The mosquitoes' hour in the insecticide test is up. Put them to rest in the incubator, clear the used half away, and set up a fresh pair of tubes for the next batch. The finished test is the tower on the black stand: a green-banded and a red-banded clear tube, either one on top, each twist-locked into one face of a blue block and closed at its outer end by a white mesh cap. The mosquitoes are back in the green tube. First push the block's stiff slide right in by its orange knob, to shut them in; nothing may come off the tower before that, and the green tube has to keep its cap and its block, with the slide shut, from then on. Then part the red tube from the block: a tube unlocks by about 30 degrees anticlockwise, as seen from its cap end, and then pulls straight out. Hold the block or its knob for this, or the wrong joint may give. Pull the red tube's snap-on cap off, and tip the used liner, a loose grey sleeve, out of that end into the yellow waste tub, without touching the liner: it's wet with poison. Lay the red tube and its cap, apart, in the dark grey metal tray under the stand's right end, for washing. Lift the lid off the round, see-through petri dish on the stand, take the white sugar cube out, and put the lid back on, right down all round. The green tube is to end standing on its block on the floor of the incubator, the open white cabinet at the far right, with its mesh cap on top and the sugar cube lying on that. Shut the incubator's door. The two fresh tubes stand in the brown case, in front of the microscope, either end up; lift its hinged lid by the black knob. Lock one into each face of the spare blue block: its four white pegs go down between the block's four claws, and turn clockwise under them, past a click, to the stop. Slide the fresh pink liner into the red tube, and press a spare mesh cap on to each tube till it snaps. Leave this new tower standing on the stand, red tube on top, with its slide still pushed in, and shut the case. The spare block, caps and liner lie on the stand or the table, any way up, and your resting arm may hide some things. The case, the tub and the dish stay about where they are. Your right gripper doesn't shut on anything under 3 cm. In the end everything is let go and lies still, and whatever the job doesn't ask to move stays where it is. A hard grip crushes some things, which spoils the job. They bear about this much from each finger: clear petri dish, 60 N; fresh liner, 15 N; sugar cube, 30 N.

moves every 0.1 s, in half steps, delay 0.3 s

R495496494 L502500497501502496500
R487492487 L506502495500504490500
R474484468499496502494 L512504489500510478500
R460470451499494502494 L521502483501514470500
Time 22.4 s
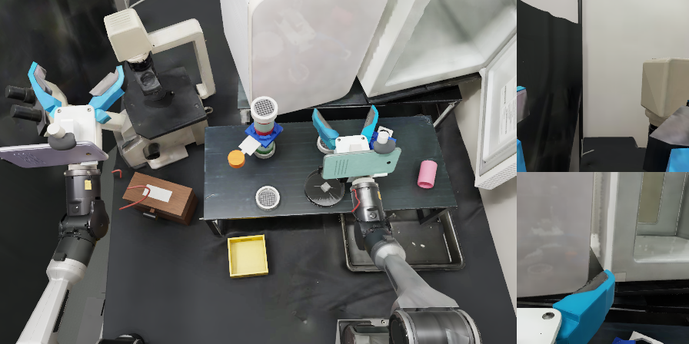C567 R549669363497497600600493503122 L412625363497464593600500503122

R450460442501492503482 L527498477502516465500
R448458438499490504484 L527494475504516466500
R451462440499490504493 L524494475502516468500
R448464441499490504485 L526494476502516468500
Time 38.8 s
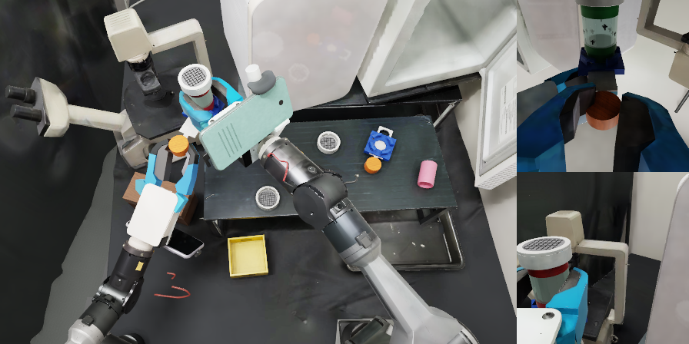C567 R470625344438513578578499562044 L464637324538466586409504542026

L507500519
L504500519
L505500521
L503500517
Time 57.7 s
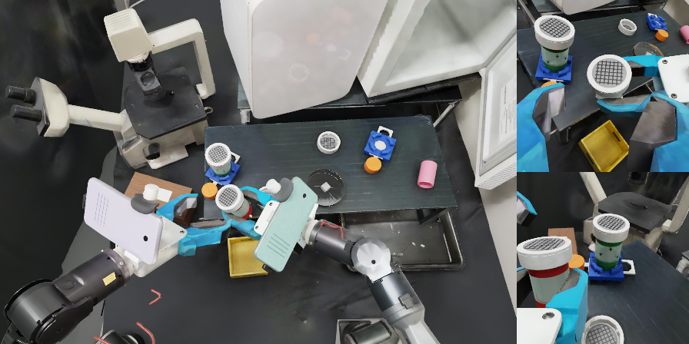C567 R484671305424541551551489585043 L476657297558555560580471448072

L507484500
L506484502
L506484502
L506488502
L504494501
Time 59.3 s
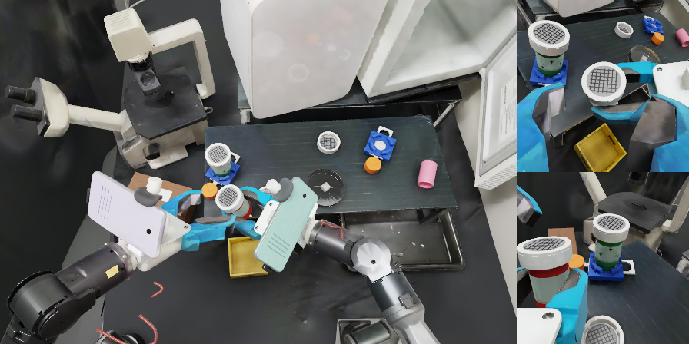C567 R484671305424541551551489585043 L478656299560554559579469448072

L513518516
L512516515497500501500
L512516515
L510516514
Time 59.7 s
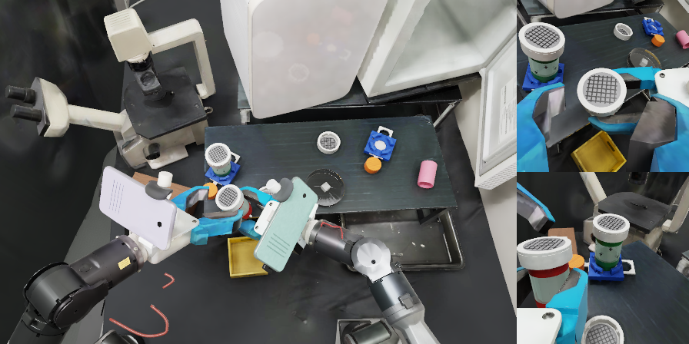C567 R484671305424541551551489585043 L481658302560553559579468448072

L514510512
L514508512
L508508510501500498460
L507508504500500500460
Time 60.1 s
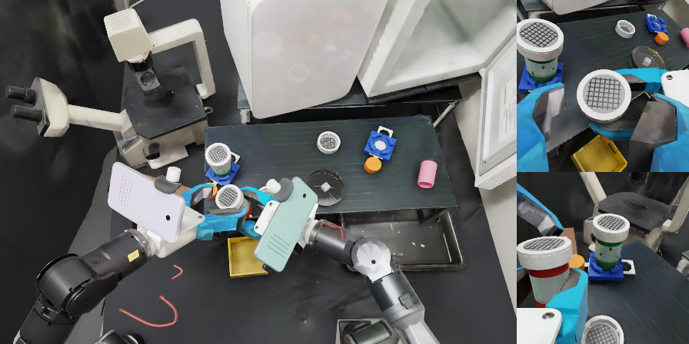C567 R484671305424541551551489585043 L483660304560555558579468448072

L503508502500500500460
L502508501500500500460
L501508503500500500460
L501508503500500500460
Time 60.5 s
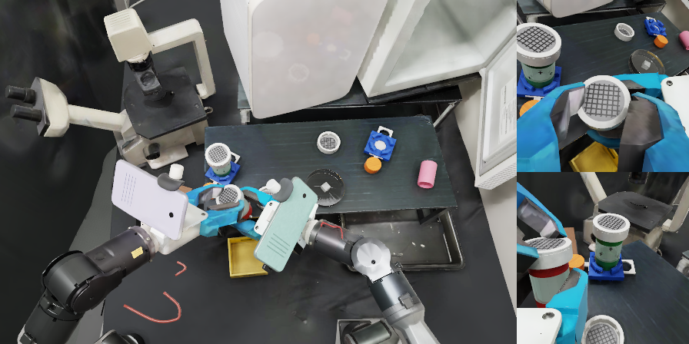C567 R484671305424541551551489585043 L484660305560554559579468448041

L500506500
L501504498
L499504497
L498504499
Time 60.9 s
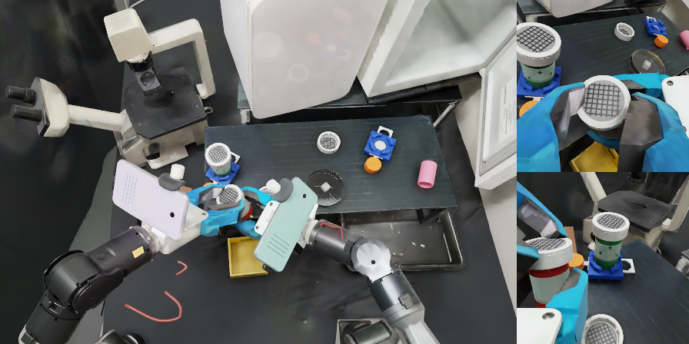C567 R484671305425541551552489585043 L484661305561554559579468448041

hold
hold
L499504497
hold
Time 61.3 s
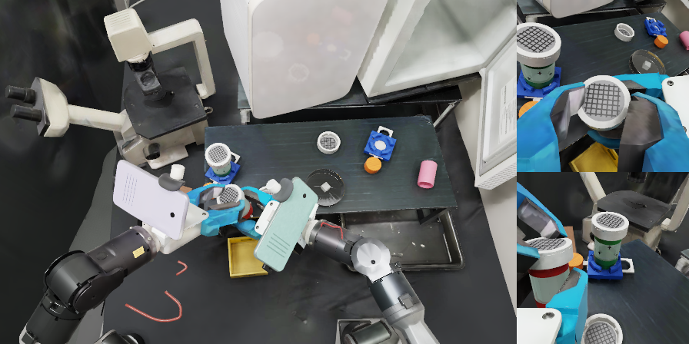C567 R484671305425541551552489585043 L484661305561553559579468448041

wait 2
L498496499
L497490498
L493482500
L490474500
L491468503
R502500504 L489462505
R505504503 L488456507
R505506503 L486452507
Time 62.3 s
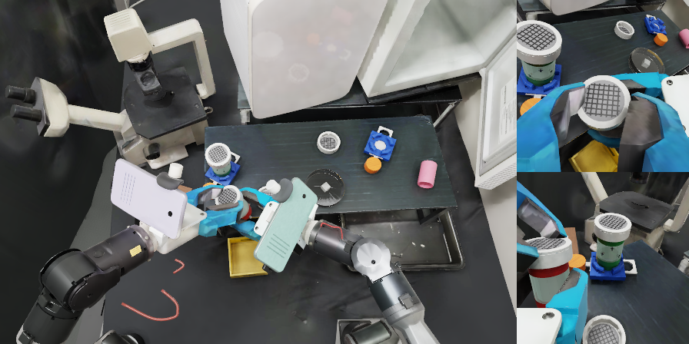C567 R483671304424541550551490585043 L483660304561555557579467448041

R505510503 L484448509506498499490
R507512504 L483444510508496498490
R508514506 L482440512511496498490
R508514506 L482440512512496496490
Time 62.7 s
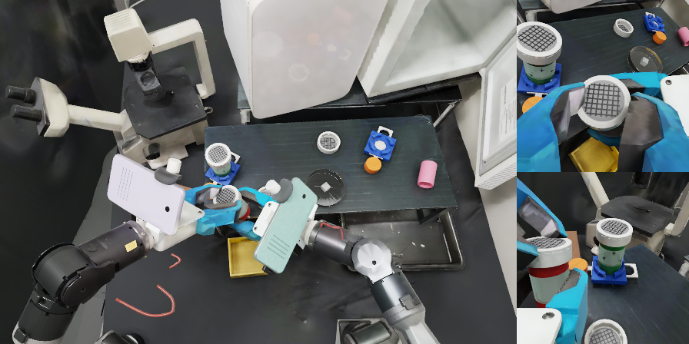C567 R483669304423539550550490586043 L482658304561558555579467448041

R504510505 L486458510508498498490
R499504502 L490474508
L494482505
L498484506
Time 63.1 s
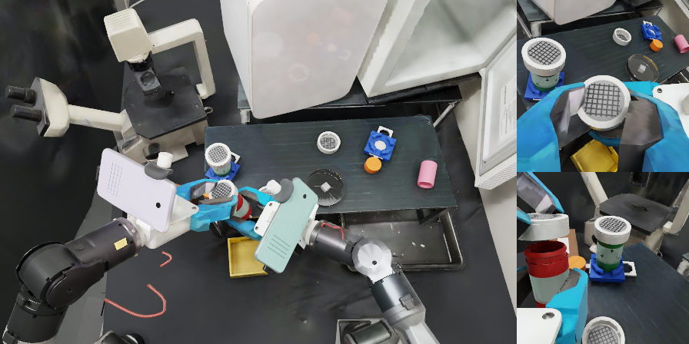C567 R484670304424540551551489585043 L480652305560555557579467448041

L499482504
L499482504
L499486504
L499490502
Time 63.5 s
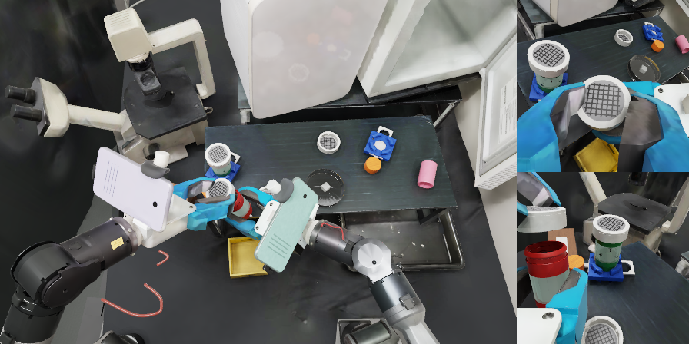C567 R484671305424541551551489585043 L480652305560556557579468448041

L499496502
hold
hold
hold
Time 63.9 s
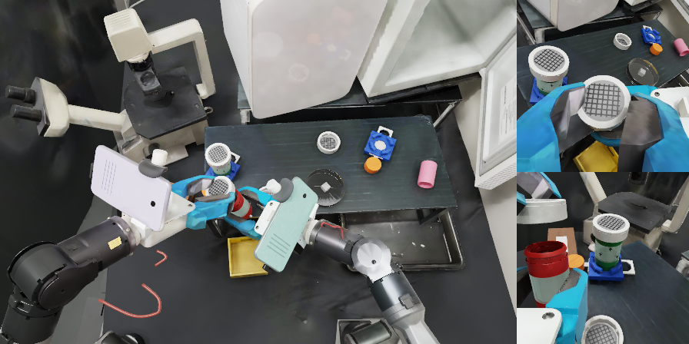C567 R484671305424541551551489585043 L480650305560554558579468448041

R503498492497500501490
R506498485493500503490
R512498465486502507490
R515498445478504511490
R514506430468506515490
R512514426460506516490
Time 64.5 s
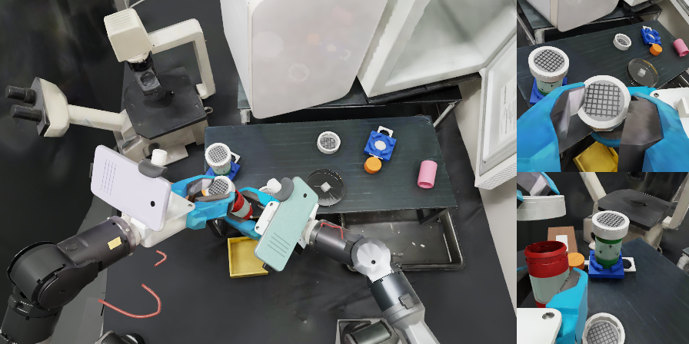C567 R485671304425542551553493585043 L480650305560554558579468448041

R508524431457508517490
R505530438454510517490
R501536445454510517490
R498538450454510515490
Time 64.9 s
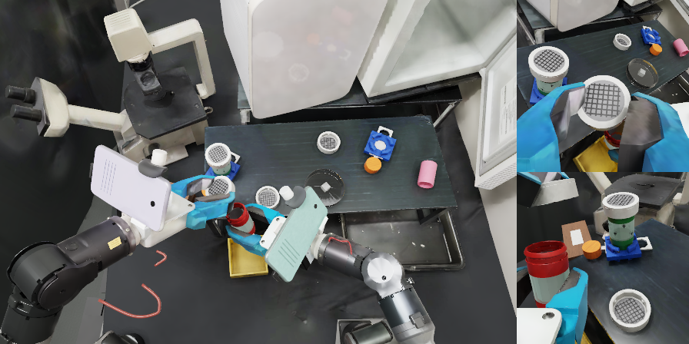C567 R487673293423545545556514582043 L480650305560554558579468448041

R494540452454510515490
R493538454454510517490
R492540451454510517490
R490538450454510517490
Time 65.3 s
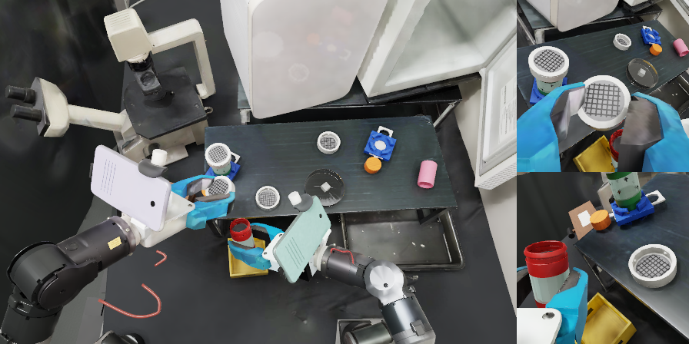C567 R487680286422550539560538570043 L480650305560554558579468448041

R489534452453512516490
R488534453453514516490
R487534452452514518490
R487534452452512518490
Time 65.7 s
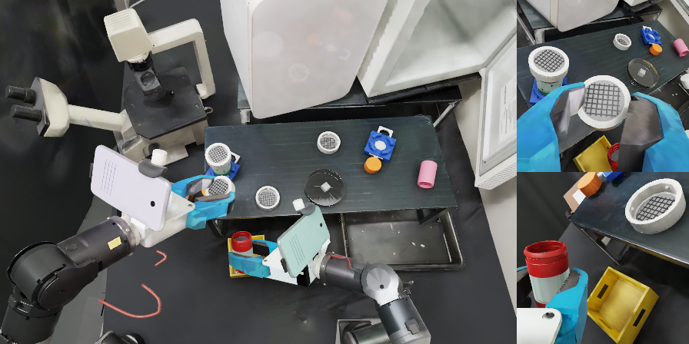C567 R486688280422553532561558554043 L480650305560554558579468448041

R488534458451512515490
R486532459451510515490
R488520468463506511490
R487520472464504510490
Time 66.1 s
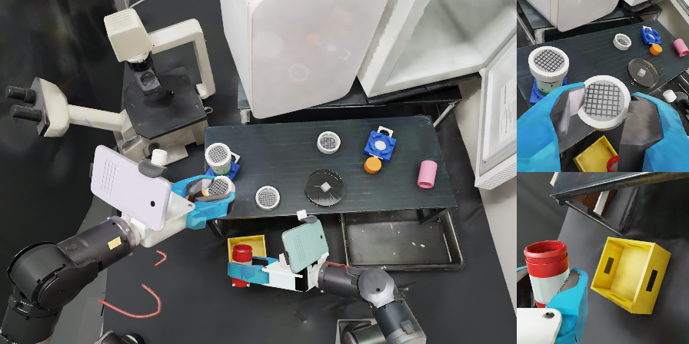C567 R485695273420555525560574530043 L480650305560554558579468448041

R488518475464504510490
R488518475464504510490
R489516478467502509490
R489512480470500509490
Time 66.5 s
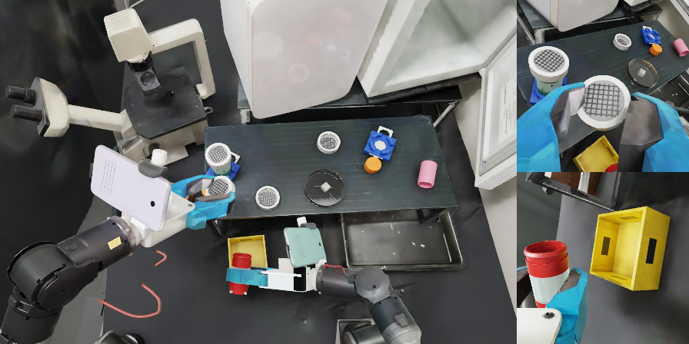C567 R484699271419556518559580514043 L480650305560554558579468448041

R488510482473500508490
R488508482473500508490
R490502483480500508490
R491500484481498507490
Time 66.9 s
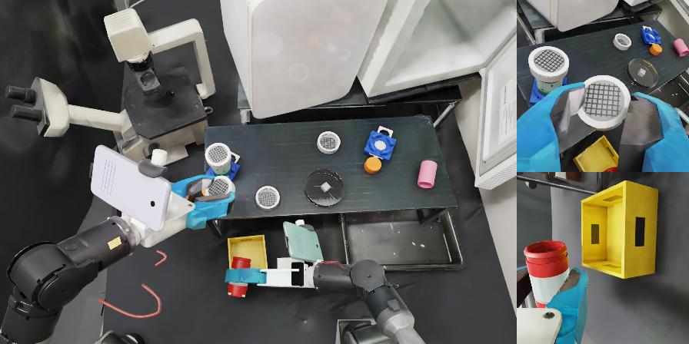C567 R483703270419557512558581503043 L480650305560554558579468448041

R490498486483498508490
R490494486484498509490
R491488489490498508490
R491484489493498507490
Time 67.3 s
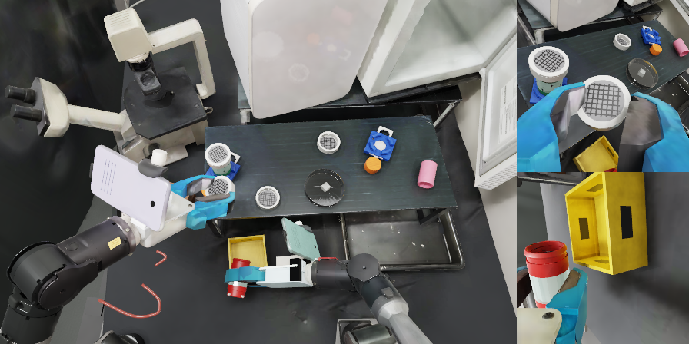C567 R483706269419558507558581495043 L480650305560554558579468448041

R492484490496498507490
R492484490496498507490
R491484489496498507490
R493486493496498507490
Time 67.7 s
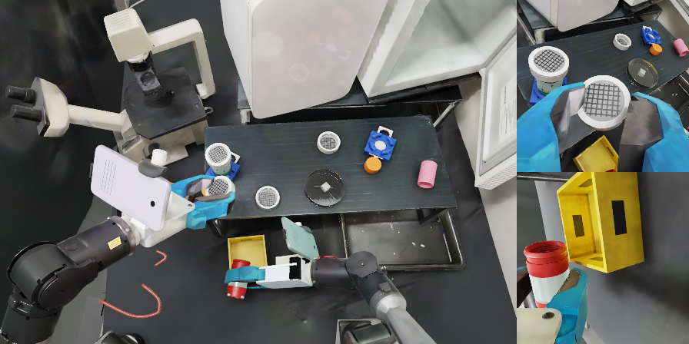C567 R483706268419558506558581492043 L480650305560554558579468448041

R495490497
R498494499
hold
hold
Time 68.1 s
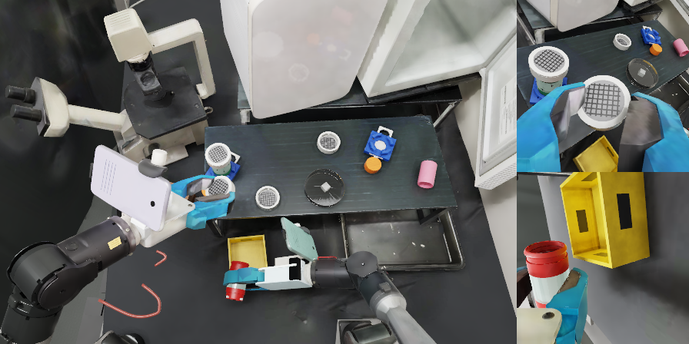C567 R482705267417556504555583491043 L480650305560554558579468448041

hold
R499498502496504502490
R497498501491506503490
R496494499481512507490
R494494498470516509490
